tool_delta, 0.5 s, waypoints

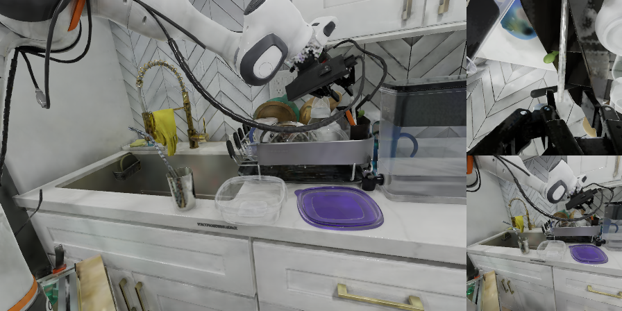R 298 82 657, 69 63 37, -69 40 61, 35. Camera 557, -4 33 94, 99 11 0

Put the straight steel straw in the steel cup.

R500499535500500499501
